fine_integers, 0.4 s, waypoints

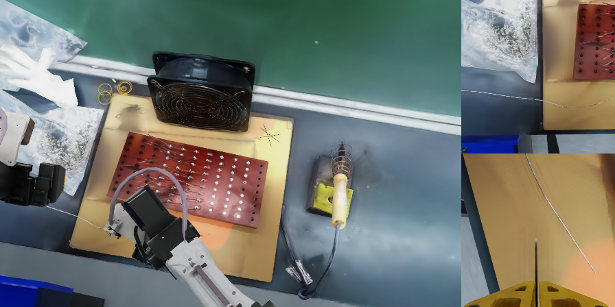R 232 92 70, 8 37 -92, 97 -23 -1, 1. L 276 276 307, 44 0 -90, -1 -100 -1, 94. Camera 95 -97 1102, 32 6 -95, 17 -99 0
23160,9229,7001,-22462,-17716,-4345,74,27551,27568,30713,-30523,112,-7145,9384

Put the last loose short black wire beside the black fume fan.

31098,-1789,11490,-25085,-10908,-4956,0,27572,27562,30730,-30526,101,-7170,9400
